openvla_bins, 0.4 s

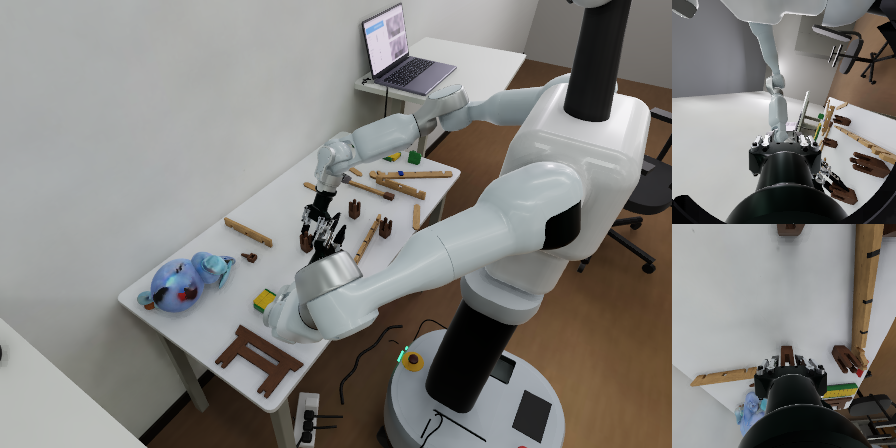R -91 57 1323, -33 88 33, 72 46 -52, 41. L 12 -5 1072, 38 -75 54, 31 65 69, 43. Camera 962, 0 -74 -67

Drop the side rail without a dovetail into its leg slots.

134 104 113 128 128 128 129 128 128 128 128 128 128 135
